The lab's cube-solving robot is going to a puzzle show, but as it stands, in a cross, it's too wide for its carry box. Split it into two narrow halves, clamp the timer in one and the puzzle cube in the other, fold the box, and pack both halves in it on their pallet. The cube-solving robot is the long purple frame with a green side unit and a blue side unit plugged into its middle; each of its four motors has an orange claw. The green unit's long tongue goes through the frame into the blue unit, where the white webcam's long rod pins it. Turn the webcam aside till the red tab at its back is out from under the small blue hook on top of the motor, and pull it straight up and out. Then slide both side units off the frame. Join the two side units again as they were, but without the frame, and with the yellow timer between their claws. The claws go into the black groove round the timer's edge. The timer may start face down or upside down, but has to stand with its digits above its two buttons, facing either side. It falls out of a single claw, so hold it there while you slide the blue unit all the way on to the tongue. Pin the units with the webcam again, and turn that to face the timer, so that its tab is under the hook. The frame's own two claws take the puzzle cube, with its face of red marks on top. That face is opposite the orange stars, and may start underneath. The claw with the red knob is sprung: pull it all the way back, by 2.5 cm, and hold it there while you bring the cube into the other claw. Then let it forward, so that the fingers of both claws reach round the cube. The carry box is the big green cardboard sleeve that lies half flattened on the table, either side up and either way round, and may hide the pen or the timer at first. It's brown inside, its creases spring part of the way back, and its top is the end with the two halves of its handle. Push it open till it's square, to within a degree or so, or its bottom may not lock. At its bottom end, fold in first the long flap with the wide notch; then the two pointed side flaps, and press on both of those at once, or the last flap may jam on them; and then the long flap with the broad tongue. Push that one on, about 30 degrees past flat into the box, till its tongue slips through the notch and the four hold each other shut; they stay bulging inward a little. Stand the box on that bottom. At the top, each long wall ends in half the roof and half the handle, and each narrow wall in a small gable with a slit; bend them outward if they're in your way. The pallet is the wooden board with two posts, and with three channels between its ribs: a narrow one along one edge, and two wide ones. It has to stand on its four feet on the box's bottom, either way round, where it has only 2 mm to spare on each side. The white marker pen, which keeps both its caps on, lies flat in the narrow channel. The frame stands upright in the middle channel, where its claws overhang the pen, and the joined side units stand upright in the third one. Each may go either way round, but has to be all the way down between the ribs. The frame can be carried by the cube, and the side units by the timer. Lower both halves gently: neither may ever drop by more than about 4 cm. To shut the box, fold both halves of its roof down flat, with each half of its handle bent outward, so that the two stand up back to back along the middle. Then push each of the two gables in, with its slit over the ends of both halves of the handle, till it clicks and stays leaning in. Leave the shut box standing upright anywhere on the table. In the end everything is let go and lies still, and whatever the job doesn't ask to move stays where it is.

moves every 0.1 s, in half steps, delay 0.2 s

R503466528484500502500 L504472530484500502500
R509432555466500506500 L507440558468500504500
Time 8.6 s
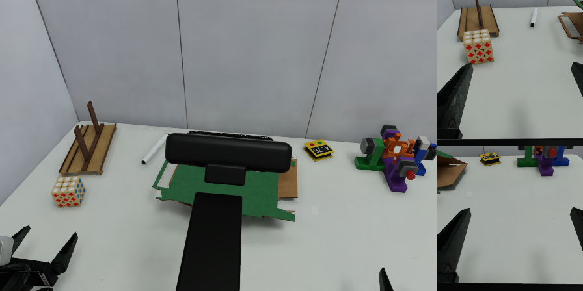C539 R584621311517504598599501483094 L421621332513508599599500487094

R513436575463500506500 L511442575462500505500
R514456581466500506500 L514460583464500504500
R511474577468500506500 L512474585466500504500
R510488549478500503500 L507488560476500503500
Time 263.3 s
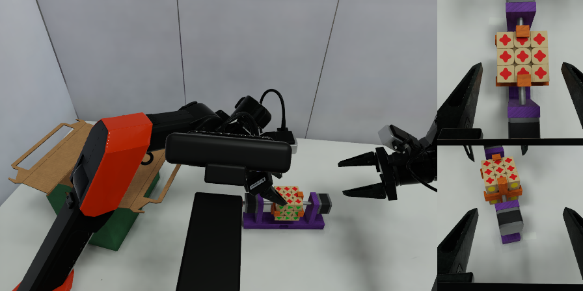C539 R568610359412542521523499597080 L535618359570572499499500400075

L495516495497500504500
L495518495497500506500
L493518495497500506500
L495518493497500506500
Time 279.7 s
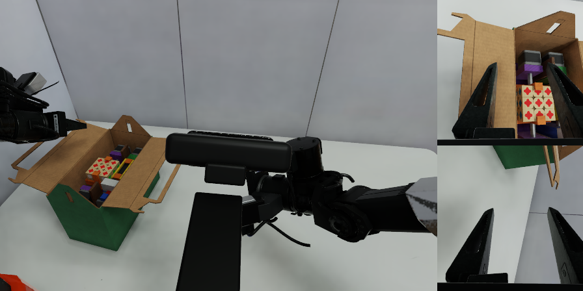C539 R504609352422538550482411541047 L420594385537554575592469476046

R447498492523492491500 L446518541499492474500
R451500494521494491500 L450520536499492476500
R463500494515496494500 L463522525496494482500
R467498494514496496500 L472528519496494484500
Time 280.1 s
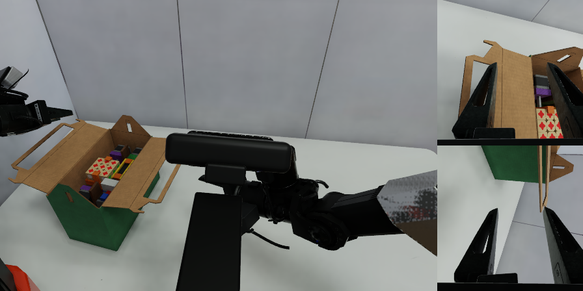C539 R494609351423536552474407525041 L410593393543543580587455478046

R469498496514496496500 L480530517496496484500
R471498495512496497500 L481532512496496484500
R475500497510498497500 L485534508494496485500
R479498496508498497500 L487530506495496489500
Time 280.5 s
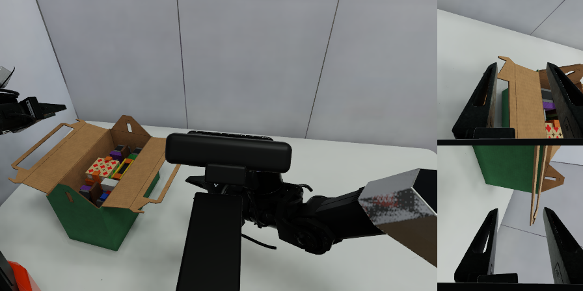C539 R488609350422533554471406516041 L406593398545536582583449478046

R479498496508498497500 L489528505495498491500
R482498498508498499500 L489526505495498489500
R481498496508498499500 L489528505495496489500
R486500498506498497500 L490528503493496491500
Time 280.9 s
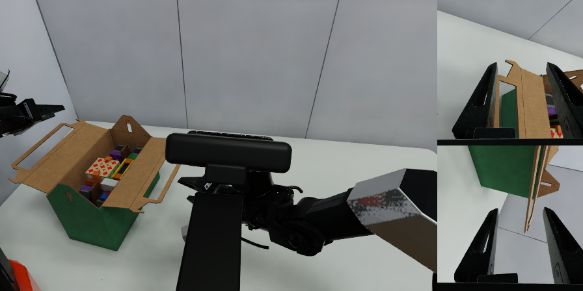C539 R485609350423532555468406510041 L404595400546532583580444477046

R492498497 L496524498493498493500
R496498498 L498520498493498495500
L498520496494498497500
L498520496494498497500
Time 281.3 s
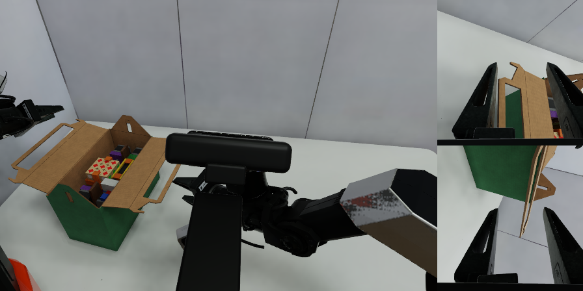C539 R483609350422531555468406507041 L403596401546530583578442478046

L498520496494498497500
L498518496492498497500
L498518496492498497500
L498518496494498497500
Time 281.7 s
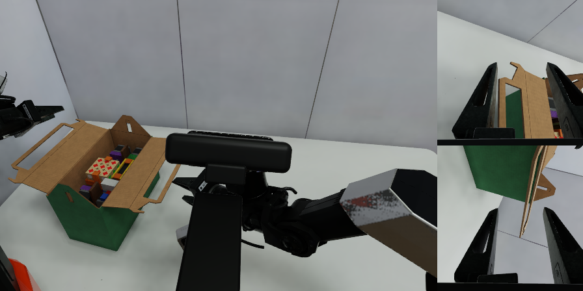C539 R483609350422531555467406507041 L403596401546530583578441478046

L498516498494498497500
L498516498494498497500
L498518496494498497500
L498518496494498497500
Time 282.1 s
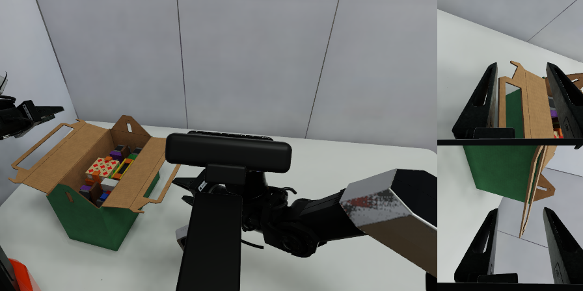C539 R482609350422531555467406507041 L403596401547531583578441478046

L498518498494498497500
L498516498494498497500
R479504513502500516500 L498536498486502484500
R459506525506500532500 L498556496479504472500
R449524530506498534500 L496566498474504467500
R449534530504498530500 L500562498474504465500
R470522518500498518500 L504552498476504465500
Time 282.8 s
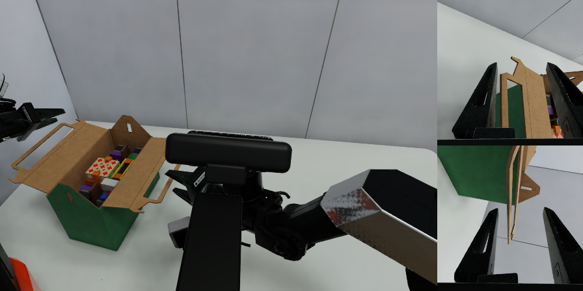C539 R477606353419516556482402502041 L403599401552530580571433479046

R489510507499498508500 L505544495478502464500
R500496502500500504495 L502534496483500478500
R500492500500500502495 L498526496489498491500
R502496500500500500490 L498518496493498495500
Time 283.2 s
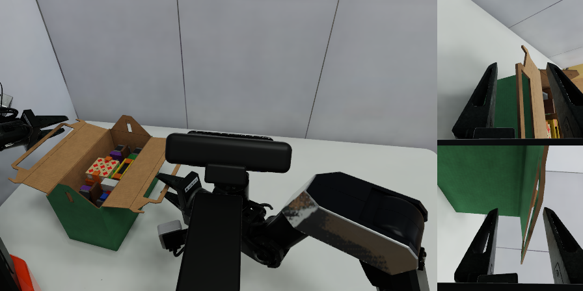C539 R472611356417507555493400502040 L404605401561527575554417485046

R502496502500500500490 L499516494493498495500
R502496502500500502490 L499516494494498497500
R502496500500500502490 L499516494492498497500
R502498500500500500490 L500516496494498497500
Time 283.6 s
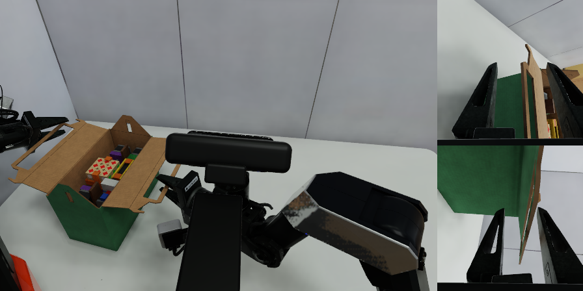C539 R472610356417507555493400502027 L404606401561526574553417486046

R502498500500500500490 L500516496494498497500
R502498502500500500491 L500514496494498497500
R502498502500500500493 L500516496494498497500
L500516496494500497500
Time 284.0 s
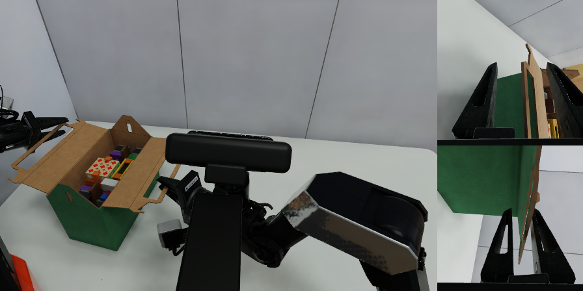C539 R472610356417507555493400502013 L404606401561527574553417486046

L500514496494500497500
L500516496491498495500
L498514496494498497500
L500514496494498497500
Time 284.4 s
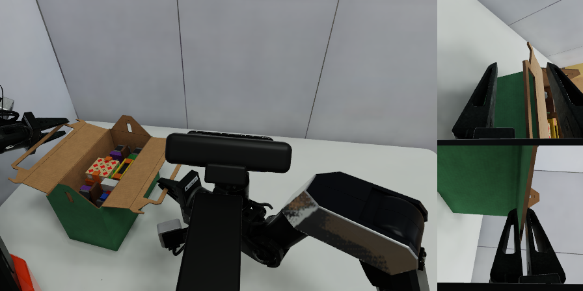C539 R472610356417507555493400502005 L404606400562527574553416487046

L500514496494498497495
L500514496494498497495
L500514496494498497490
L500516496494498497490
L500516496494498497490
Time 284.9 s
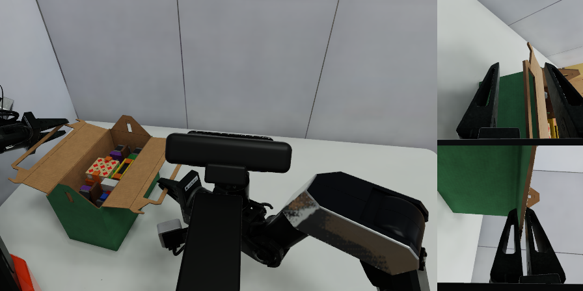C539 R472610356417507555493400502005 L404606400562527574553416487040

L500514496494498497490
L500514496494498497490
L500514496494498497490
L500514496494498497490
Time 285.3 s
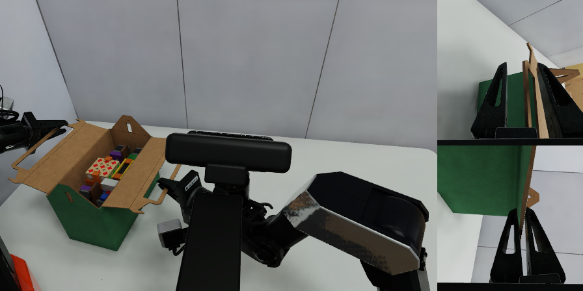C539 R472610356417507555493400502005 L404606401562527574553416486025

L500514496494498497490
L500514496494498497492
L500512496496500497494
L500508498
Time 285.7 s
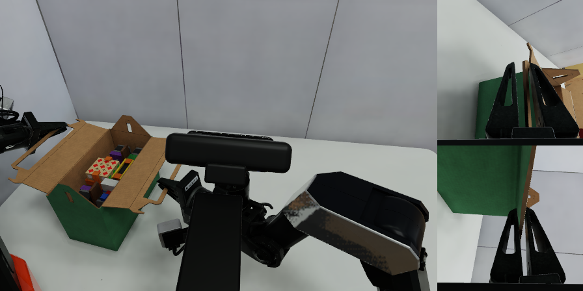C539 R472610356417507555493400502005 L404606400562527574553416487011

L498506498
L498506498
L498506498
R492474501498500498500 L498506498
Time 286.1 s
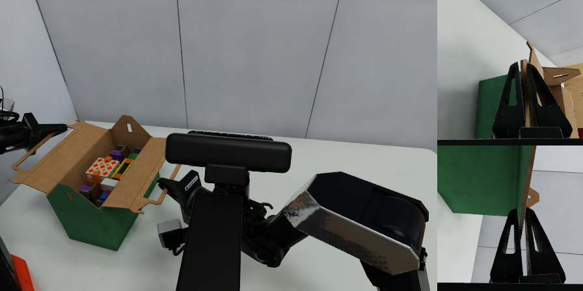C539 R472610356417507555493400502005 L404607400562527574552416487006

R482450502497500494500 L498506498
R468428506499500492500 L510480497497502504500
R461426507501500490500 L519452494495506509500
R451440508498500484500 L537432490495510509500
R445452511496500480500 L549424490499510510500
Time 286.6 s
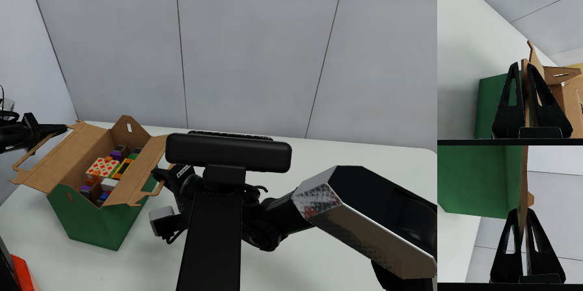C539 R468603357418513555487401504005 L404606400562530573553416490006

R435464512495500476500 L559436487501512522500
R429480514495500474500 L567444484504514532500
R451496508496500484500 L577458483502516536500
R476508503497500494500 L580470480503514540500
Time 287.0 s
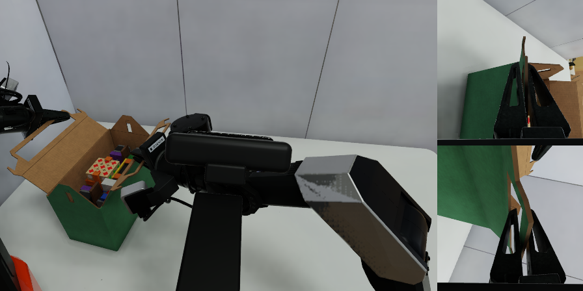C539 R459593359421526555473404507005 L411595398561539569562422489004

R492512499498500496540 L582486478501514538500
R496510498500500498540 L586502476499514538500
R496508498500500498540 L580524476496514537500
R496508498500500498540 L576530477496514537500
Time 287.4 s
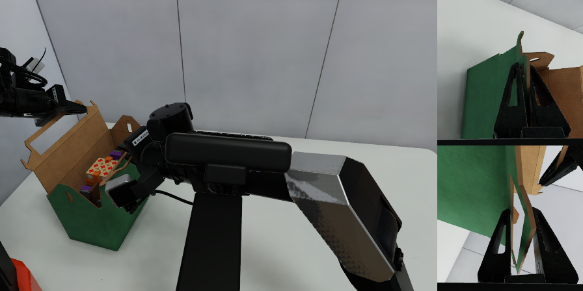C539 R455592360422531554468405508028 L425591395553555565580442484004

R480496502499498512530 L548520484498510520500
R466486504499498526515 L525506491501506506500
R454488505500496530500 L504500498500502500529
R452496506499494526500 L502498498500500500529
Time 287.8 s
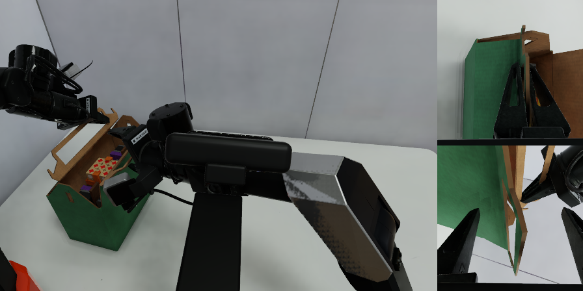C539 R453590361420526554474404507078 L436596392545566560588458479004

R450512506498496514500 L496470486502500504518
R453520508 L489442475505502505500
R468518502 L490446485507502505500
R468528504 L504462498510500513519
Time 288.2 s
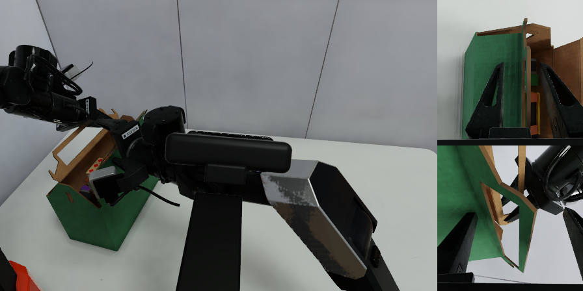C539 R445588362416513552489401507080 L435595390545568559589459480033

R464538506 L519476504511502523519
R497532488 L531482506509504527532
R535522470 L531482510511504525522
R558504459 L531488510509504523512
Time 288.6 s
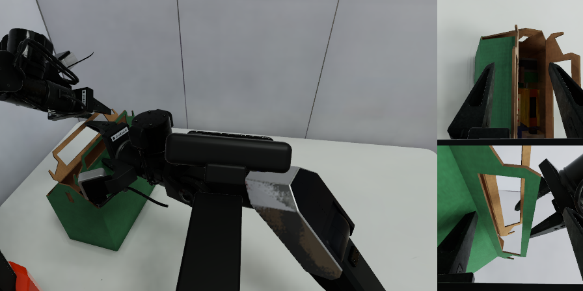C539 R441591363415512552490401506080 L435589389536569562593470480055

R546484466 L523492507506504515500
R537486471 L521492506506504513521
R533496474 L517494506506502513521
R531502476 L519494506505504511512
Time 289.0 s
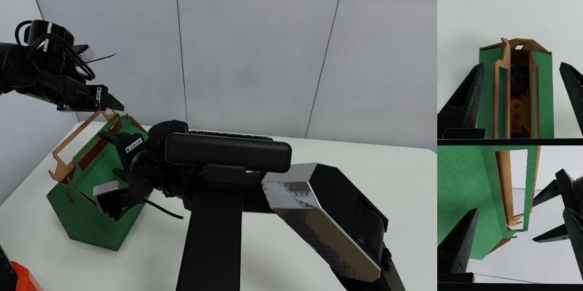C539 R449591358416513552489401507080 L439587391526571565596485478076

R526500481 L517494504503504510500
R520494483 L513494505503502508500
R516496486 L513494505503502508500
R513500488 L510496503503502506500
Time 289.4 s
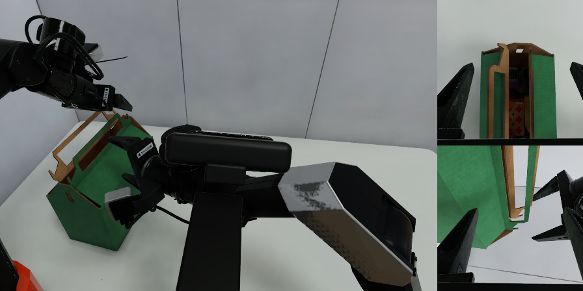C539 R454592354416514552488401507080 L441586391521571567597493477092

R513500488 L510496503503504506500
R513500488 L508496503505502505500
R513498488 L510494503505502505500
R507498491 L510494503
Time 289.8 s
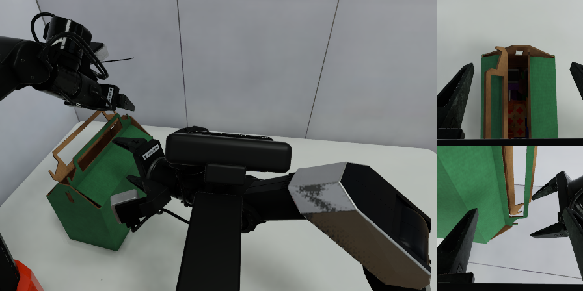C539 R457591352416514552488401507080 L442586392518572567597497476092

R503500496 L506496501
R500502496 L504498502
R500504498 L504496500
L504496500
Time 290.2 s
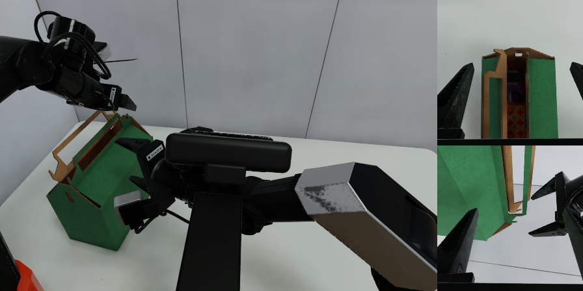C539 R458591351416514552488401507080 L442586392517571568597499476092

L504496502
L504496502
L504496500
L504496500
L504496500
L504496500
L504496500
L502496500
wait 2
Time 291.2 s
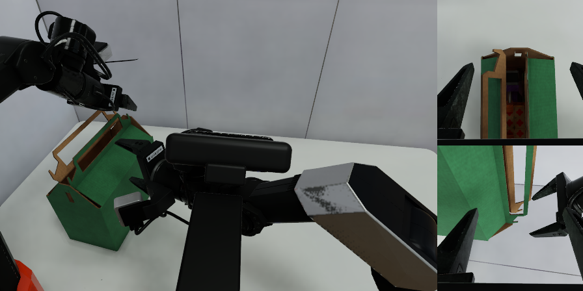C539 R458591351416514552488401508080 L443586392517571568597500476092

R499502494487502508494 L489518511498500500500
R500504486474504515494 L477536523496498500500
R500504482468502518488 L478552519496496500494
R502504482468502518488 L487558510498498500494
R504504483468504516488 L498542498500500498488
R502504482468502516488 L502518496502500498488
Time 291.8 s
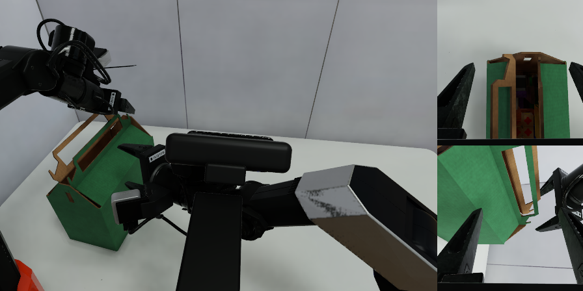C539 R458592349415515551499404527068 L440592396517571568597500476089

R502502484468502518488 L505508495502500498488
R500504484468502518488 L506510497502500500488
R498506482468502516488 L505514495500500500488
R496506480468502516488 L506510497500500500488
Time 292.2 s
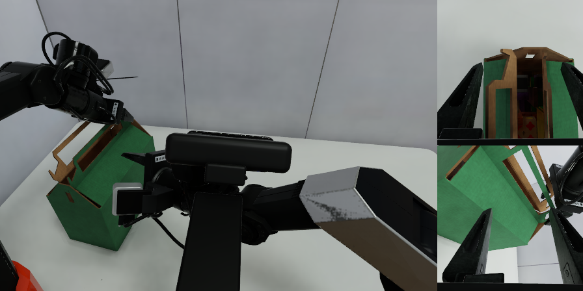C539 R459593346415516550512413549051 L441596396517571568597500476072

R494506481468502516488 L506510497500500498488
R492508483468502516488 L504510498500500498488
R486508486468504516488 L503510496498500500488
R484512486468504516488 L505512495498500500488
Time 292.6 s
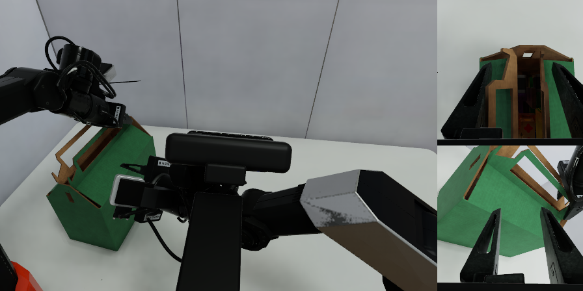C539 R458594343414517548523430567033 L441598396517570569597500476055

R478512484468502516488 L507518495498500498488
R474516487465502514488 L505524495498500498488
R471518489465502514491 L505526493498500500488
R470518487467502514493 L505528493496500500488
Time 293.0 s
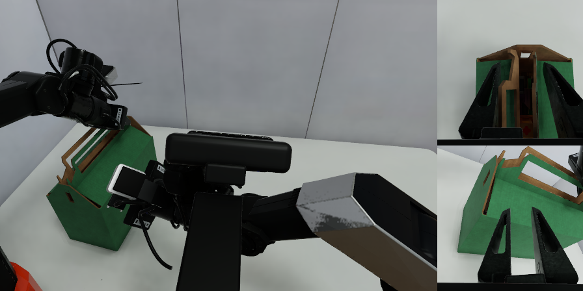C539 R455595339413517546533452581015 L442599396518570570597500476037

R468518488467504514495 L507528493496500500488
R468516488466504516500 L505528495498500500488
R463516490466502516500 L505522495498500500488
R457516495467502514500 L502512496496500500490
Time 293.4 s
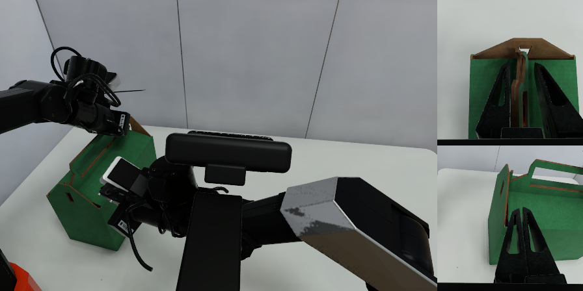C539 R450597337412518544539477589000 L443603395517570570597500476020

R448512504479500509500 L502506496498500498492
R447508508490496503500 L502506498498500498494
R453506512494496503500 L500504498498500500495
R471506508 L500502498498500500495
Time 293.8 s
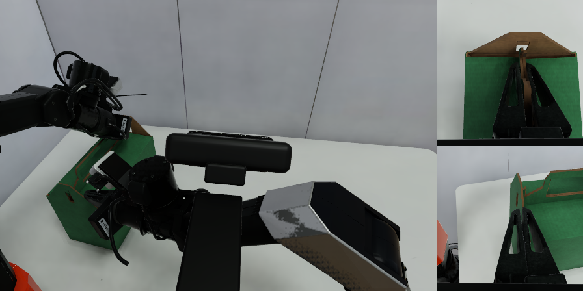C539 R442599337411518541542498591000 L444605395517570569597500476005

R477504509 L500502498498500500495
R477502509 L500504498498500500504
R477502509 L500506496
R479506507500496498500 L500506496
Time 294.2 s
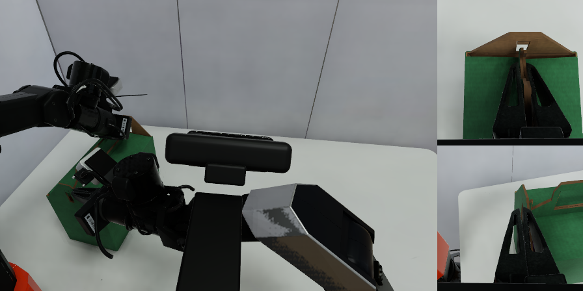C539 R436599338410518540541500591000 L444605395517570569597500476005

R481506506 L500504498
R483502508
R485502508
R485504506
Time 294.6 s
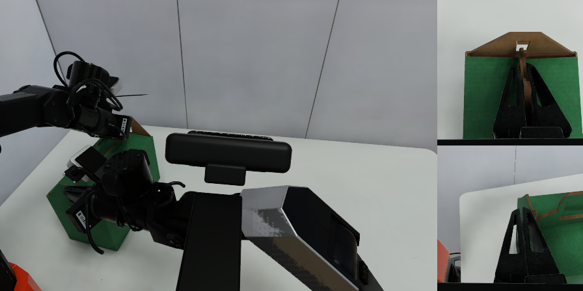C539 R433599339410518539539500592000 L444605395517570569597500476005

R491504505
R494506503
R498504502
R498504502
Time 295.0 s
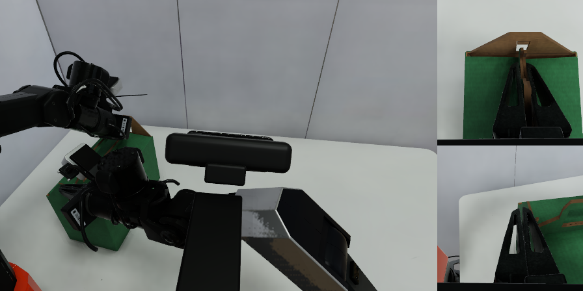C539 R431599340410518539539500592000 L444605395517570569597500476005

R498504502
R498504502
R498504502
R498504502
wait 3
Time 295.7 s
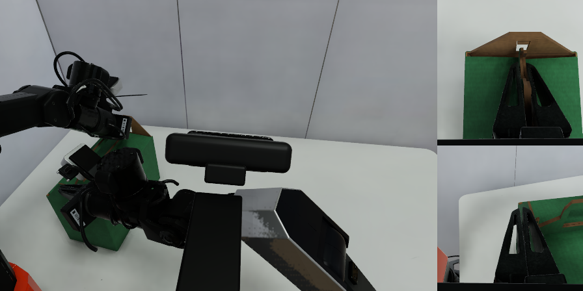C539 R430599340410518539539500592000 L444605395517570569597500476005

hold
R493504505500498500500 L500506500
R485506508 L500510500
R481510512498498500500 L500510498
R480512515498496500500 L500506500
R491506523500494500500
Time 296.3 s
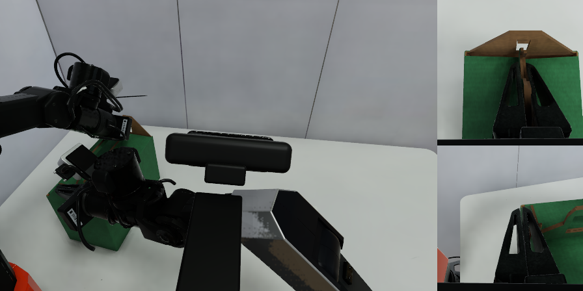C539 R428599340409518537538500593000 L444606395517570569597500476005

R502500530500494500500
R508498533500494500500
R508498529500494500500
R507502525500494500500
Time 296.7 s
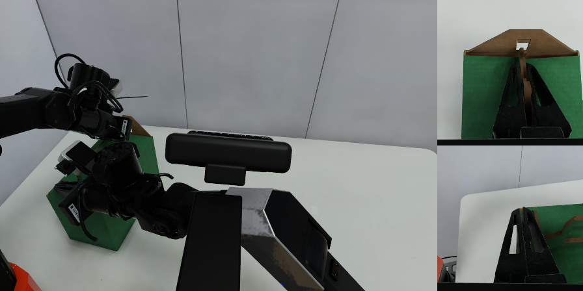C539 R427600343407518532533500594000 L444606395517570569597500476005

R507506523
R507506521500496500500
R504506520500494500500
R504504516
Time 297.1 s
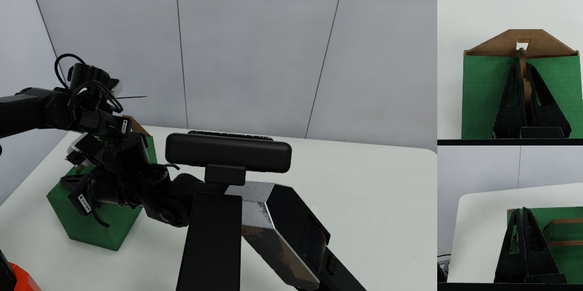C539 R428601347406518528528500596000 L444606395517570569597500476005

R503504510
R499502494500508498500
R498498480500516500500
R507496471500514500500
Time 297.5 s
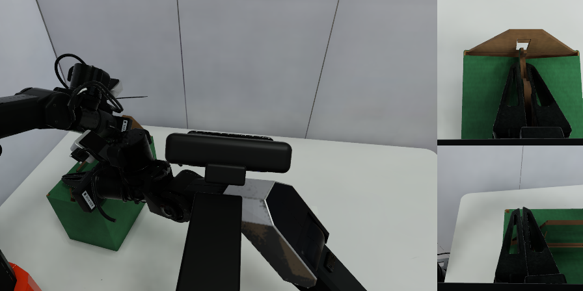C539 R428600348405518526526500597000 L444606395517570569597500476005

R514496464500508498500
R525488475500506500500
R530484480
R531488486
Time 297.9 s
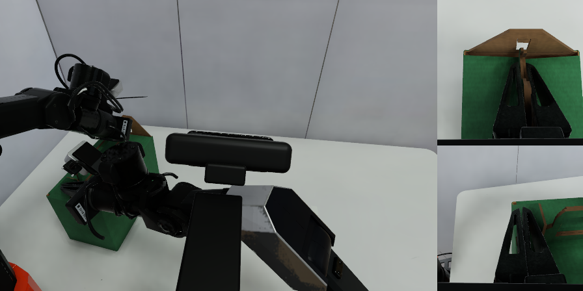C539 R429602344408520533534500594000 L444606395517570569597500476005

R525490489500504502500
R521492491
R517492488
R517492490
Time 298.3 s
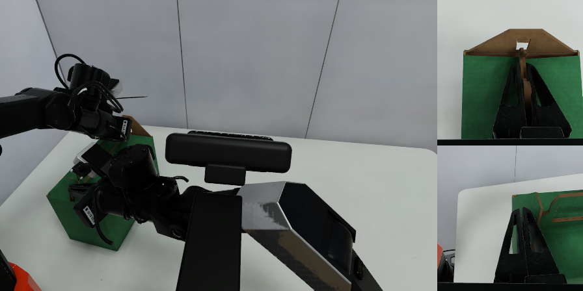C539 R434601342408519535536500593000 L444606395517570569597500476005

R517490490
R515492492
R509494495
R505494495
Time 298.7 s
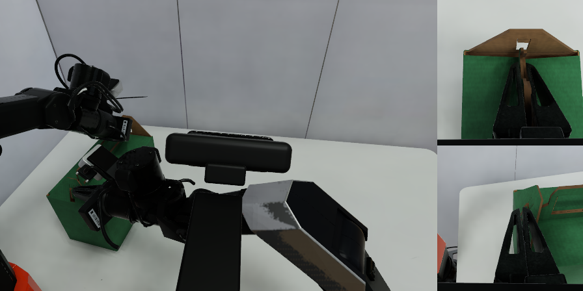C539 R436601340408519535536500593000 L444606395517570569597500476005

R504494498
R502494498
R502494498
R502494498
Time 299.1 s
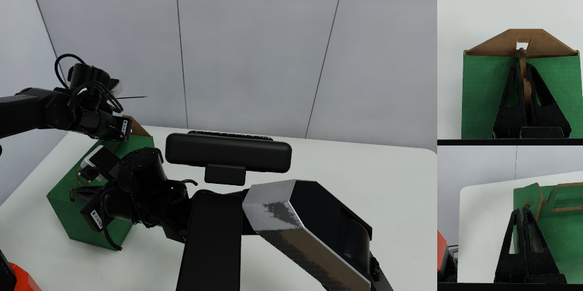C539 R437601340408519535536500593000 L444606395517570569597500476005

R502494498
R502494498
R502494498
R502494498
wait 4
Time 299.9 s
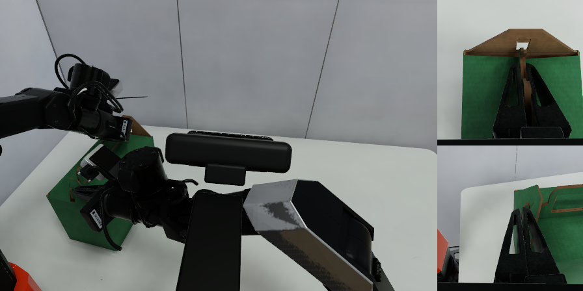C539 R437600340408518535536500593000 L444606395517570569597500476005

R530500502
R559498503500502500500
R565494504
R569488508500502500516 L500500500500500500515
R573492505500500500516 L500500498500500500515
R567492504500500500511 L500498500502500500511
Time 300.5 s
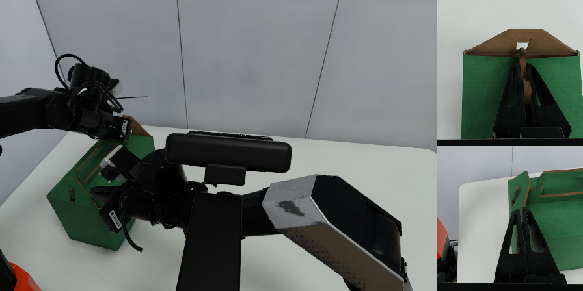C539 R446600339409519536537500593003 L443607395517571569597500476007

R569492506500502500528 L502474500504500498500
R573492503500502500527 L502448502508500497500
R567494504500502500516 L502438504510500497500
R567490504502500500529 L505434511514500496500
